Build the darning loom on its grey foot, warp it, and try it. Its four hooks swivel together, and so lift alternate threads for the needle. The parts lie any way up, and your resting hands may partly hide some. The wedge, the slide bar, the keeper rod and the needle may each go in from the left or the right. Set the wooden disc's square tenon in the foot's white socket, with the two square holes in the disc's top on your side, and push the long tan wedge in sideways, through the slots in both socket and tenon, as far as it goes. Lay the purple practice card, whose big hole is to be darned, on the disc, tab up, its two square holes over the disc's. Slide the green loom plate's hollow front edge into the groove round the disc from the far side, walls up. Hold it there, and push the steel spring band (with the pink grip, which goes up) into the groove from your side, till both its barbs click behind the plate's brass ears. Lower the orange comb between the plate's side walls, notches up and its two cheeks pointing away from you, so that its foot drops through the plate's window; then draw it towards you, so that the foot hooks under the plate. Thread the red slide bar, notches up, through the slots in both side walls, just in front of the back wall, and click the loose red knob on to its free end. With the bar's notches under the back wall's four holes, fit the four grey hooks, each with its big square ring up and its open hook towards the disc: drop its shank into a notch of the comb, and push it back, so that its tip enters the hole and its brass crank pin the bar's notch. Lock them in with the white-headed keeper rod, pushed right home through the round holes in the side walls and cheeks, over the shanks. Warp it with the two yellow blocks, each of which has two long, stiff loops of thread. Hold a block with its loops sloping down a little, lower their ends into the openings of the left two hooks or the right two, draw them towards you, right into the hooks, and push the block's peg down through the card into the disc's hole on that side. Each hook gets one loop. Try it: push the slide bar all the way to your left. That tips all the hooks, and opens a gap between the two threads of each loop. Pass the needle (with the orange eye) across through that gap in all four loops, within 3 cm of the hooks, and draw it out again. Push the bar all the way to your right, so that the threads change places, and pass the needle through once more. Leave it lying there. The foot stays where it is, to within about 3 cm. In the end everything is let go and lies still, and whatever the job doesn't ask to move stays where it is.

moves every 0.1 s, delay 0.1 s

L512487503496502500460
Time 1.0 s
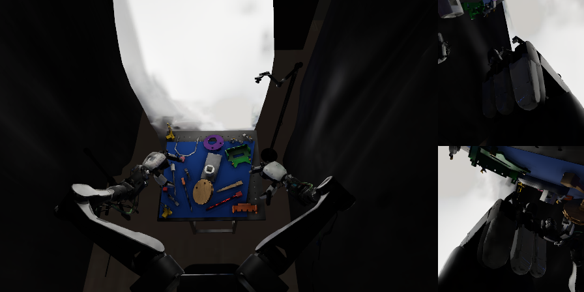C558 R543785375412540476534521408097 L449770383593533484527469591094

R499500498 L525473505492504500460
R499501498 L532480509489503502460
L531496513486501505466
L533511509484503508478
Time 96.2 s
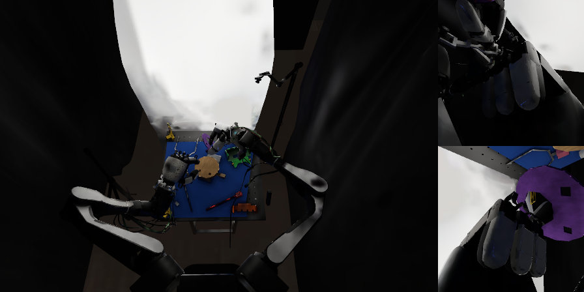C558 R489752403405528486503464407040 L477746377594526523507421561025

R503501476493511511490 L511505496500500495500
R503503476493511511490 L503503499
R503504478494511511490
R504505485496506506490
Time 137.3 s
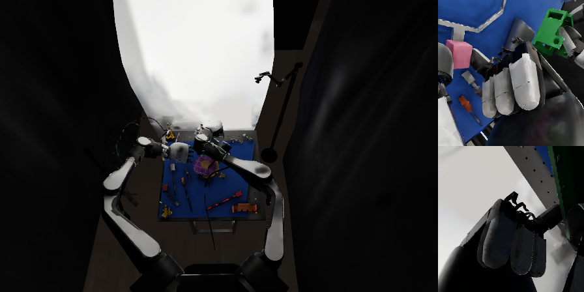C558 R490776427462591516464501407004 L451791415499600493599500483021

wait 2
L500494486500500499490
L499487473499499497490
L496483464498499496490
L493483463500498497490
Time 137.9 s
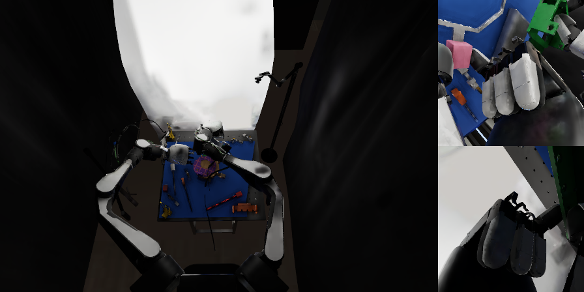C558 R490776427462591516464501407004 L452786407503600492599496483021

L492483464501498497490
L492482464502499498490
L494489477
L496489476501499499490
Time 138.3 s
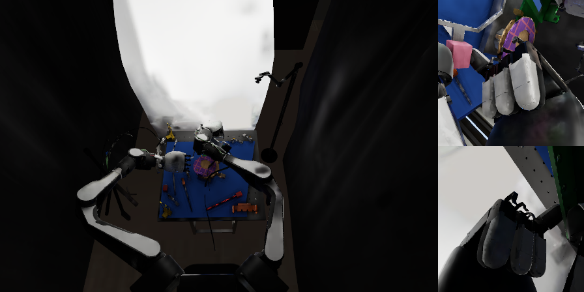C558 R490776427462591516464501407004 L450780395507600494599492485021

L500487472501499498490
L502485463500501497490
L506486463500501497490
L509488464500500497490
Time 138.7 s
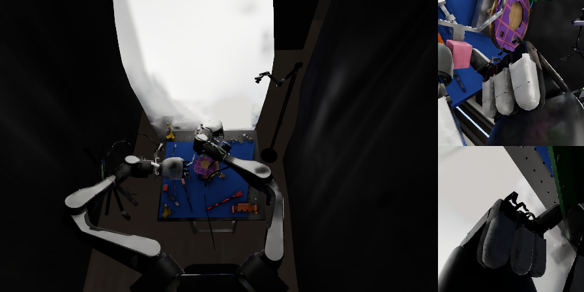C558 R490776427462591516464501407004 L451775384511599495598488485021

L512489464
L514492463498501498490
L516494464498502498490
L516495464497502498490
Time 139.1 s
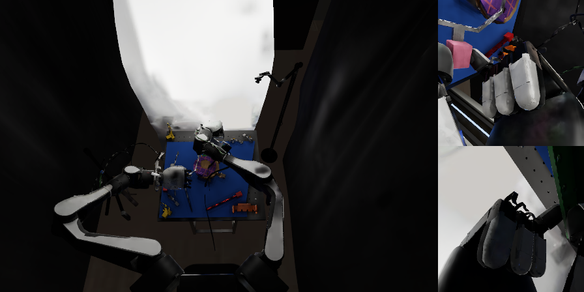C558 R490776427462591516464501407004 L457772371515599494597484484021

L516499464496503499490
L517503464495504500490
L517506464495504501490
L517508467495505502490
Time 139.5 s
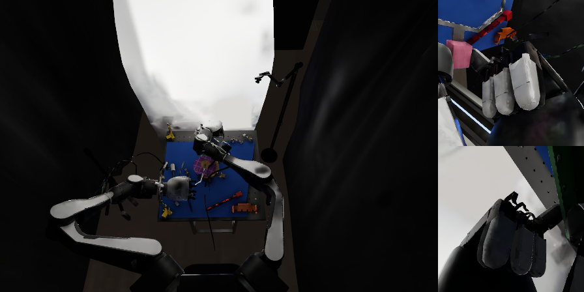C558 R490776427462591516464501407004 L463772357515598487597483481021

L514510471495505503490
L511511477497505503490
L510509481498505502490
L508507484498504502490
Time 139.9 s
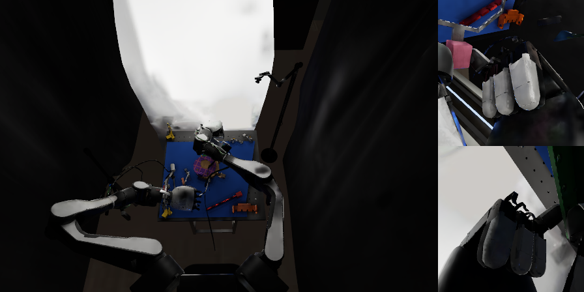C558 R490776427462591516464501407004 L467775348511598482596485477021

L505508493501503503490
L502508501504502504490
L501508504504502504490
L501507503504502503490
